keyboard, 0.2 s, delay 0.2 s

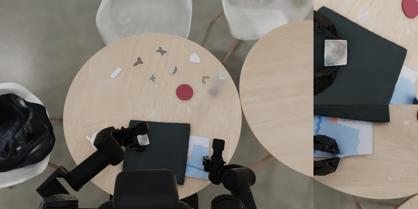R 245 1393 187, 5 94 34, 99 0 -15, 9. L -82 1392 282, 40 91 13, 30 0 -95, 63. Camera 1427, -1 95 32, 100 1 0

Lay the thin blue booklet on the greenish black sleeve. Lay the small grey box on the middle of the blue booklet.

R> d2 x9 L> f4 x41
